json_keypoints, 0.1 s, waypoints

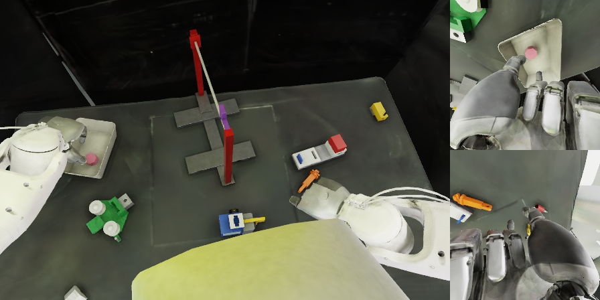R 292 -193 82, 3 -8 -100, -95 -32 0, 34, tips -51 -74 199, -47 -116 198, -27 -77 97, -7 -79 92, 11 -86 82. L 563 360 79, 3 20 -98, 100 8 4, 41, tips -51 68 197, -51 119 197, -27 78 98, -5 80 94, 13 86 84. Camera 171 32 800, 41 -7 -91, -17 -99 0
{"right": {"points": [288.9, -183.4, 201.7, 317.6, -184.3, 82.1, 266.4, -201.7, 82.2], "thumb": [-51.4, -73.7, 199.2], "index": [-47.1, -115.7, 198.5], "middle": [-27.2, -76.9, 96.7], "ring": [-7.4, -79.1, 91.7], "little": [11.3, -86.3, 81.5]}, "left": {"points": [560.2, 335.8, 196.6, 593.4, 362.3, 80.3, 533.0, 357.3, 77.7], "thumb": [-51.4, 68.1, 197.0], "index": [-50.6, 118.5, 196.5], "middle": [-26.6, 77.9, 98.5], "ring": [-5.5, 79.6, 93.5], "little": [12.5, 85.5, 84.1]}}

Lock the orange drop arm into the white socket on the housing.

{"right": {"points": [291.6, -183.0, 197.2, 323.6, -186.0, 78.2, 270.8, -205.5, 77.9], "thumb": [-51.1, -74.2, 199.1], "index": [-46.8, -115.0, 198.3], "ring": [-7.5, -79.2, 91.5]}, "left": {"points": [559.5, 335.7, 196.6, 594.2, 362.3, 80.5, 531.9, 356.8, 77.6], "thumb": [-51.3, 68.5, 196.9], "index": [-50.3, 117.8, 196.4], "ring": [-5.4, 79.5, 93.6]}}
